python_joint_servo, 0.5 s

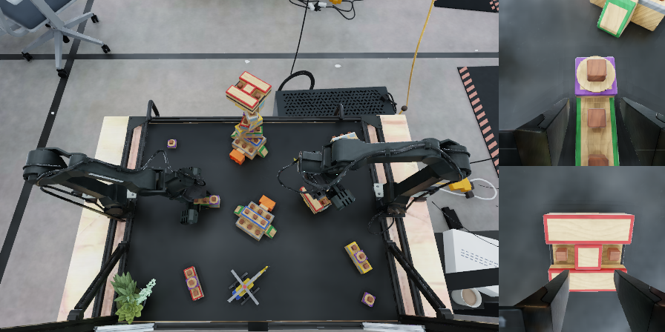R joints -7 84 65 -71 0 -37, 33 -219 114, 0 0 -100, 87 49 0, 38. L joints 6 73 21 0 3 5, 17 167 32, 0 -63 -77, -100 1 0, 45. Camera -295 17 1010, 41 0 -91, 0 -100 0
right.servo_j([-0.124, 1.474, 1.126, -1.230, 0.000, -0.651])
right.gripper.move(0.038)
left.servo_j([0.106, 1.266, 0.375, 0.003, 0.060, 0.088])
left.gripper.move(0.045)

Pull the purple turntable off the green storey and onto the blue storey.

right.gripper.move(0.037)
left.servo_j([0.107, 1.285, 0.368, 0.028, 0.061, 0.088])
left.gripper.move(0.000)
